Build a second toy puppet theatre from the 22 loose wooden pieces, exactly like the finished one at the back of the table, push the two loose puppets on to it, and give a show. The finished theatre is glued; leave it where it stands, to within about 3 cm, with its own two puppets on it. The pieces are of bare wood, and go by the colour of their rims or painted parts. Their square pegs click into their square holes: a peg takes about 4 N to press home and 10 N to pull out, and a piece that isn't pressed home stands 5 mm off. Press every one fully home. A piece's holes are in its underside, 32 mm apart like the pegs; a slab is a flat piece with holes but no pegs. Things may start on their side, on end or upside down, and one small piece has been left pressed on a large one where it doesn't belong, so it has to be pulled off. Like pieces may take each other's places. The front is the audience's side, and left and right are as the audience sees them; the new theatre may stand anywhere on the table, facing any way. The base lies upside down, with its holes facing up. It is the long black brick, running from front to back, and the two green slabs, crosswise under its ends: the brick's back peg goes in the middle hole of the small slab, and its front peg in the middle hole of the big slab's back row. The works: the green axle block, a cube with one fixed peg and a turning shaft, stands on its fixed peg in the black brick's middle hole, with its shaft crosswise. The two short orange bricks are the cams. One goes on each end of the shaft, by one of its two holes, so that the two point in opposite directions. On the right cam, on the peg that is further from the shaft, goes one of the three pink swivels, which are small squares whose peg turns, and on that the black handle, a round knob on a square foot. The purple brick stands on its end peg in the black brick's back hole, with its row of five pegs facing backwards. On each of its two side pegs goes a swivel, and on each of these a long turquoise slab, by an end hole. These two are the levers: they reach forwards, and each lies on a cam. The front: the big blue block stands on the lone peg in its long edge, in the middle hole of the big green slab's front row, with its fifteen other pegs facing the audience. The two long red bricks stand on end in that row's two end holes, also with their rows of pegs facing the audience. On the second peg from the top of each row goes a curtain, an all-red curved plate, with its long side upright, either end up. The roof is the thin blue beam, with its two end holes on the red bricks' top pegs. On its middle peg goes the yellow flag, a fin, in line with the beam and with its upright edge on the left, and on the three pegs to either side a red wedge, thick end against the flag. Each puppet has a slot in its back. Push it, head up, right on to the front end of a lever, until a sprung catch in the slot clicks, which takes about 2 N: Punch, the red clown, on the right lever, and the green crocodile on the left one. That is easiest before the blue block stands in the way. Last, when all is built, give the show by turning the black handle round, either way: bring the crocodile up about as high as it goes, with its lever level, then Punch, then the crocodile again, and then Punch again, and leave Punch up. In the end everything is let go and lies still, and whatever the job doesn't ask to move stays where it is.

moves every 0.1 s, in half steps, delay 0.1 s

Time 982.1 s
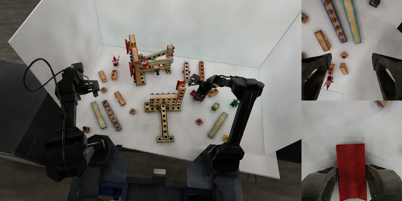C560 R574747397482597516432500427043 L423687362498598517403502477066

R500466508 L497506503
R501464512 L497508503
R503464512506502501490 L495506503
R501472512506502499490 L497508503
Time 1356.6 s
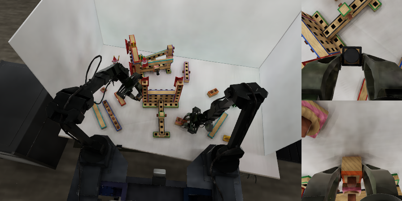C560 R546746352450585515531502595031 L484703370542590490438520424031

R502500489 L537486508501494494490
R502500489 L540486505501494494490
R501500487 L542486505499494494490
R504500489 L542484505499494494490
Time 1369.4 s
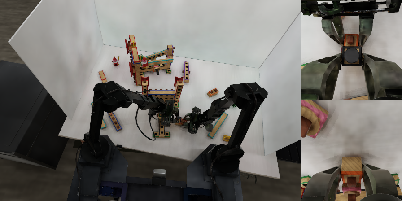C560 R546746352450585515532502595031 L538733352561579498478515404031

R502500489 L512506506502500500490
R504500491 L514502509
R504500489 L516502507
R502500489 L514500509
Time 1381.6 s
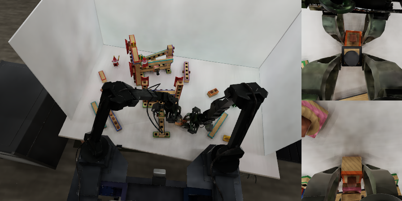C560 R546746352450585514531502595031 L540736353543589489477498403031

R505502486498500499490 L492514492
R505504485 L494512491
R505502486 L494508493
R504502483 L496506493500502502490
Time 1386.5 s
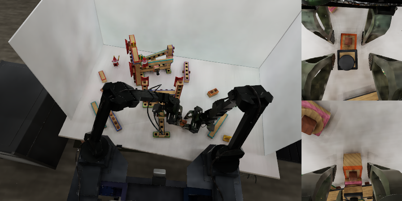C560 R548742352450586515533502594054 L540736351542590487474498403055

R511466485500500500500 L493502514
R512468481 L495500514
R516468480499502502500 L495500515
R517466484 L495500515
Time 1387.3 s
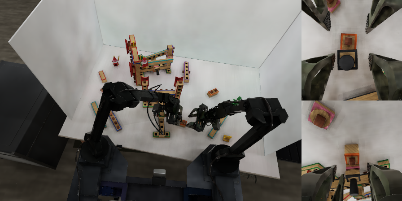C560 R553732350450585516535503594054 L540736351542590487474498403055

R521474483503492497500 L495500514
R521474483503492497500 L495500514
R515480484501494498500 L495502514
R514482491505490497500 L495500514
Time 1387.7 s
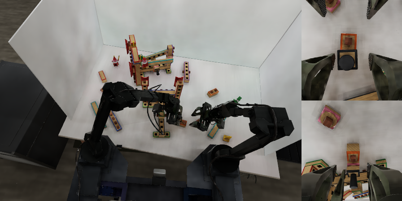C560 R556728350451586517532499595054 L540736351542590487474498403055

R513482493507484494500 L495502514
R515476503511480493500 L495500514
R516476509513480493500 L495500514
R518472508515476492500 L495500514
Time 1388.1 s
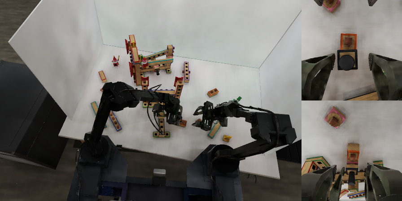C560 R558725349453587516523495597054 L540736351542590487474498403055

R520472508517474492500 L495500514
R522474505516474490500 L493502512
R521474503514472489500 L495500514
R522474505516470488500 L495500514
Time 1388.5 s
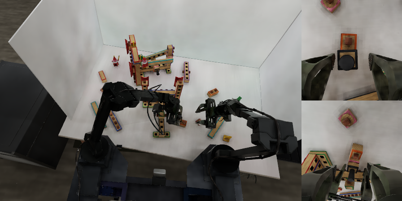C560 R562720350455588517508485599054 L540736351543590487474498403055

R520476506514472491500 L494502512
R524476505514474489500 L494502512
R524474507514474489500 L494502512
R521476503514474489500 L494500512
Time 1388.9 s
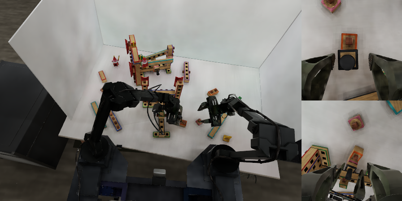C560 R565716351457589517490477597054 L540736351543590487474498403055

R524476507513476487500 L494502512
R526476504513474487500 L494500512
R526476504513472485500 L494502510
R528474504511474485500 L494500512
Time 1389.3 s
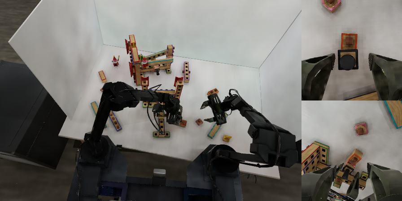C560 R569713352462591517473472592054 L540736351543590487474498403055

R527474502511474485500 L495500514
R528474504511476485500 L494500512
R521482501508484490500 L494500512
R521480503508484490500 L494500510
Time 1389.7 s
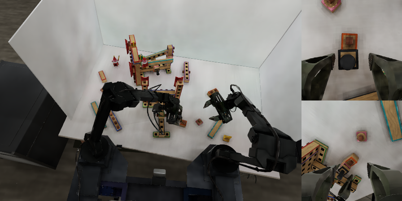C560 R573709352467593517458469586054 L540736351543590487474498403055

R525478502507482488500 L496498511
R529476501509478484500 L494502510
R525480502507482488500 L494502510
R523478503507484488500 L492502510
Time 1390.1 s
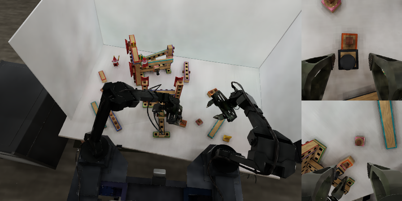C560 R577707352471594517447470579054 L540736351543590487474498403055

R527476500507482486500 L494502512
R529474499507480484500 L496498509
R529476499507482486500 L494500512
R528476498505484486500 L494500510
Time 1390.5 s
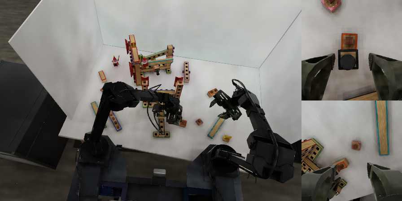C560 R581704351476596517436472572054 L540736351543590487474498403055

R531474499505484485500 L494500512
R530474497505482485500 L497500513
R531474499507482484500 L494502510
R520482497504488489500 L494502510
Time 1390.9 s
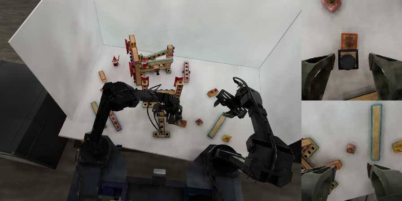C560 R585700350483597516427476564054 L540736351543590487474498403055

R520482497504490489500 L494500512
R524478496503488487500 L496502507
R530474495503486485500 L492502510
R529474493503486485500 L494500510
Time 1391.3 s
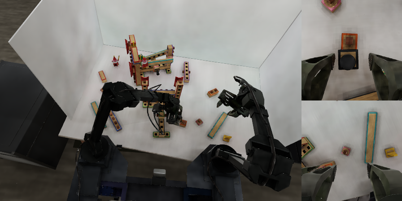C560 R589698349488598516421481558054 L540736351543590487474498403055

R526478496503488487500 L494500512
R525478494501488487500 L494500510
R527476494501488487500 L496500511
R527474494503488485500 L494502510
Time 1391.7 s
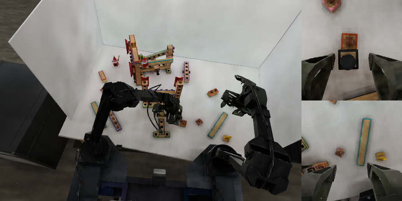C560 R593694348494598516415486551054 L540736351543590487474498403055

R529474493503488485500 L494502510
R527474494501488485500 L494502510
R529474491501488485500 L496500511
R527472492501488485500 L494502510
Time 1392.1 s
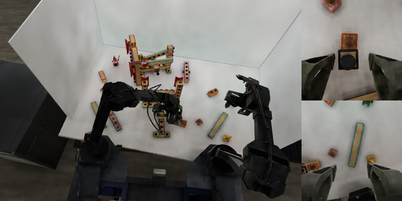C560 R597691346501599516411493545054 L540736351543590487474498403055

R529474491501490485500 L494500510
R521480493500494490500 L496500509
R512488497501496494500 L497500505
R506492501 L497500505
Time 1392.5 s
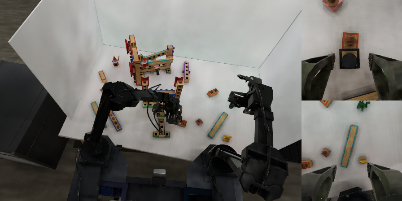C560 R601688345506599516408499540054 L540736352543590488475499403055

R505492503 L497498505
R503494503 L496500507
R503494503 L497502505
R503494503 L497500505
R502496501 L496500507
R502494501 L497500505
R504496501 L497500507
R504494501 L495500505
R502496501 L492490508
R503494503 L488476509
R503494503 L484466512
R502494501 L484462512501496498500
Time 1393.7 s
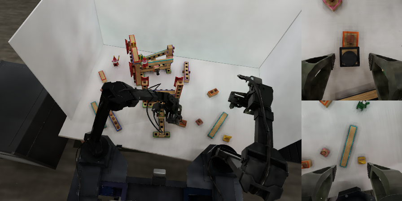C560 R601688344507599516408500539054 L539735352542590487474498403055

R502496501 L490470509
R502496501 L497470507501496498507
R502496501 L509466502503500495507
R502494501 L514464499504502493500
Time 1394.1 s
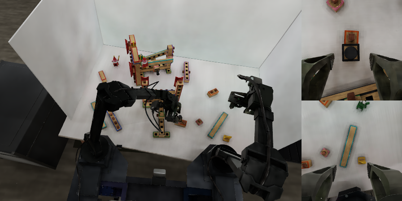C560 R601688344507599516408500539054 L538731353543589488475499403060

R502496501 L520460497504502493500
R502496501 L520460497504502493500
R503494503 L524456496506504490500
R502494501 L526454498506504490500
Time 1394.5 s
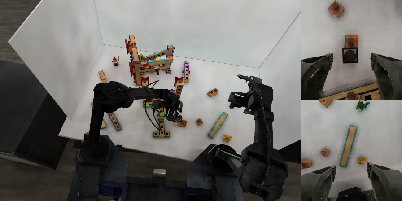C560 R601688344507599516408500539054 L540727352545589488474501403062

R505496503 L521464501506502492500
R503494503 L520468497504502493500
R502496501 L520466499504502491500
R502496501 L522462499504502491500
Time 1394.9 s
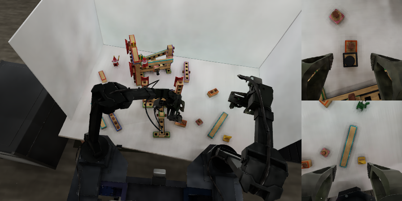C560 R601688344507599516408500539054 L542723352547588489472503404062

R503494503 L522464499504502493500
R502494501 L522462497506502490500
R502496501 L520468497504502493500
R502496501 L516468500504502493500
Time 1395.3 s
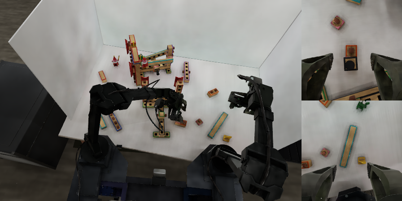C560 R601688344507599516408500539054 L544720351549586489471504404062

R502494501 L516472498503502493500
R501494504 L516472500504502493500
R502496501 L516470500504502493500
R502496501 L518470500504502493500
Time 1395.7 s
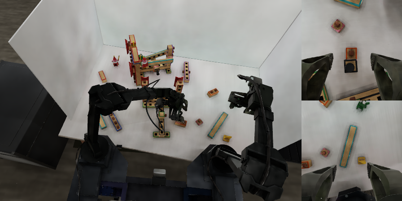C560 R601688344507599516408500539054 L545718350550586489470505405062

R502496501 L515474501504502493500
R502496501 L516472500504502493500
R502496501 L515472501504502493500
R502496501 L516470500504502493500
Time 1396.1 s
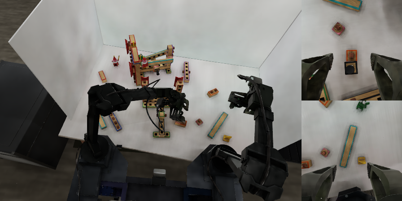C560 R601688344507599516408500539054 L546717350551585489469506405062

R502496501 L516472498504502493500
R502494501 L518468500504502493500
R502496501 L516470500504500493500
R502496501 L515474501505502495500
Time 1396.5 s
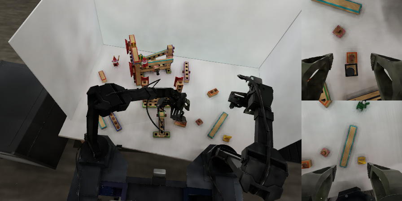C560 R601688344507599516408500539054 L547715349552585489469507405062

R502496501 L513478501503502495500
R502496501 L509480504
R502496501 L509484502
R502496501 L510480506
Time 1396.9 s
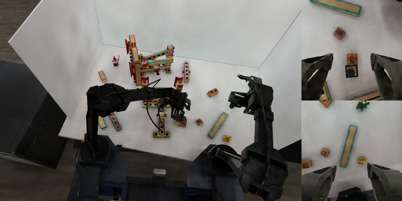C560 R601688344507599516408500539055 L548714349553584489468508406062

R502496501 L509482504
R502496501 L509482504
R502496501 L507482504
R502496501 L509484504
R502496501 L509480504
R502494501 L507484504
R502494501 L508482506
R503496503 L507484504
R502496501 L510480506503498495500
R502496501 L507484504
R502496501 L505484505
R502494501 L509482504
L507482504
R502496501 L507482504
R502496501 L509482502
R503496503 L507484503
R502494501 L507482504
R502496501 L507482504
R502496501 L509484504
R502496501 L509482504
R502496501 L507484504
R503494503 L512472499504502493500
R503496503 L519462495504502491500
R502494501 L522454491506504490500
R502496501 L524452490506504488500
R503496503 L524454490506504488500
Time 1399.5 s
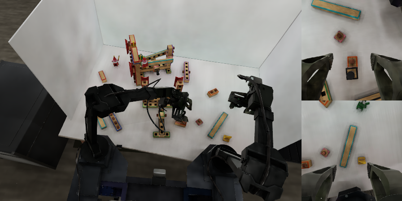C560 R601688344507599516408500539055 L549711348555583489467510406062

R502496501 L525450492506504488500
R502496501 L525450492506504488500
R502494501 L523454493506504490500
R502496501 L523454493506504490500
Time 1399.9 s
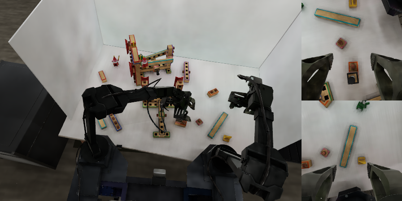C560 R601688344507599516408500539055 L552706346558581490466512407062

R502494501 L522452489506506488500
R502496501 L522450489506504488500
R502496501 L522448489506504488500
R504496501 L520450489506504488500
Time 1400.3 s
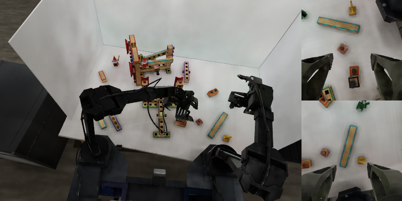C560 R601688344507599516408500539055 L554701344560579489464515408062

R502496501 L520450489506504488500
R502496501 L520454487506504488500
R502496501 L520452489504504489500
R502494501 L520454487504504489500
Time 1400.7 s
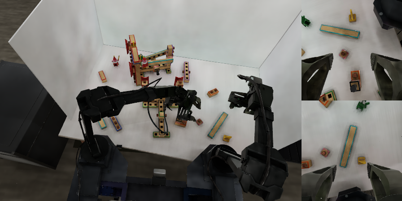C560 R601688344507599516408500539055 L556697342563577489462518409062

R502496501 L519450485506506488500
R502496501 L517450486506506488500
L520446487507506488500
R503494503 L518448488506504488500
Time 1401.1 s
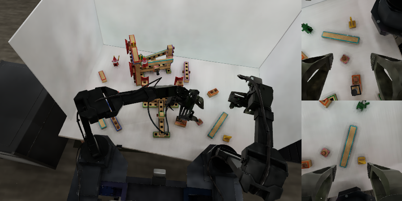C560 R601688344507599516408500539055 L558692339565575488461520410062

R502496501 L518450488506504488500
R502496501 L517450486506504488500
R502496501 L515452486506504488500
R502494501 L514452489506504488500
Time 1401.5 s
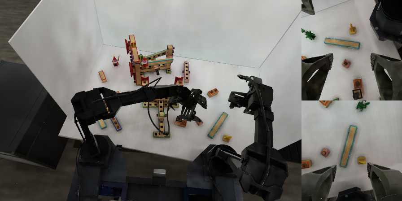C560 R601688344507599516408500539055 L560687337568572488459523412062

R502496501 L514450489506506488500
R504496501 L512446483506506488500
R502496501 L513446485506506488500
R502496501 L511448485506506488500
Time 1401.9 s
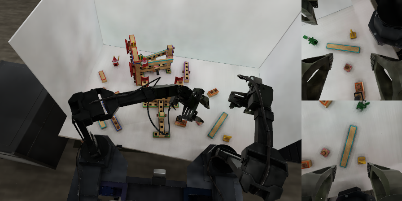C560 R601688344507599516408500539055 L561682335570570487458526413062

R502496501 L513448485507506488500
R501496504 L513448485507506488500
R502496501 L513452485506506488500
R502496501 L509450488507506488500
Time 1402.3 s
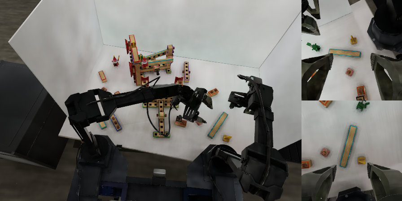C560 R601688344507599516408500539055 L562677332572568486456530415062

R504496501 L507448488510510489500
R502496501 L505446485512512489500
R502496501 L505446486512510489500
R502496501 L505446485514510489500
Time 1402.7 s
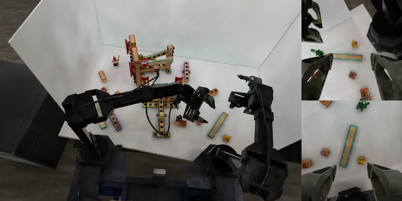C560 R601688344507599516408500539055 L562672330574566485453534419062

R502496501 L505446486512510489500
R500496502 L495454497519516492500
R502496501 L488460511527520494500
R502496501 L488468517524516496500
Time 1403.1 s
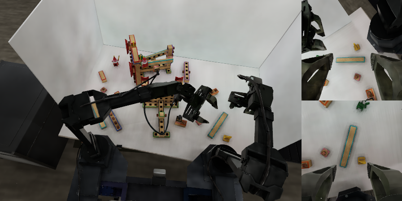C560 R601688344507599516408500539055 L562667328574565484447542427062

R502496501 L486480526522512499500
R502494501 L483490533525512500500
R503494503 L481492531527516500500
R502496501 L481494535525514502500
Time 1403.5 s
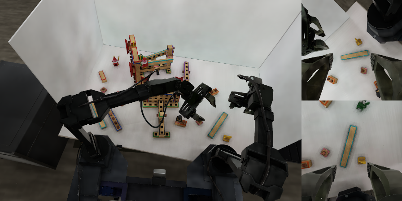C560 R601688344507599516408500539055 L559667330571568485439550439062

R502496501 L481494531521512503500
R502496501 L483498531519512504500
R502496501 L484496530519512504500
R500496502 L484498530517512504500
